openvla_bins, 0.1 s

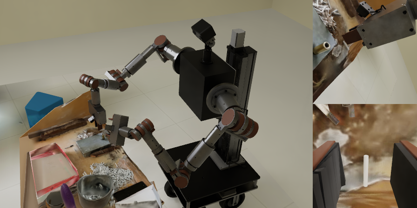R -332 128 2039, -1 83 56, -53 -48 70, 28. L -236 118 1815, -51 -8 86, 18 -98 2, 71. Base. Camera 1295, 0 -83 -56

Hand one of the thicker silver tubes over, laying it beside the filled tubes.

128 115 119 121 122 135 208 128 128 128 128 128 128 255 128 128 128
